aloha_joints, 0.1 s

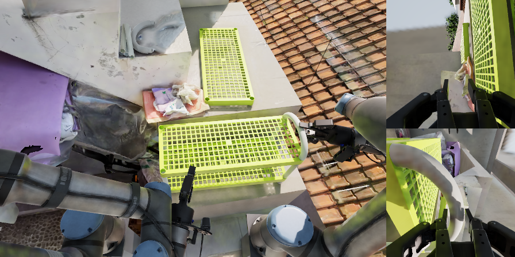R joints -125 -111 -108 -145 156 -276, 343 -418 323, 21 98 3, -2 -3 100, 31. L joints -175 -84 -140 -125 198 -77, 149 -15 336, 97 -22 6, 7 3 -100, 34. Camera -153 -29 1019, 57 2 -82, 3 -100 0
[-3.056, -1.460, -2.438, -2.187, 3.453, -1.350, 0.39, -2.190, -1.938, -1.889, -2.539, 2.727, -4.824, 0.35]

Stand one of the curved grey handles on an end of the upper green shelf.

[-3.056, -1.460, -2.438, -2.187, 3.453, -1.350, 0.40, -2.190, -1.936, -1.889, -2.538, 2.727, -4.823, 0.47]
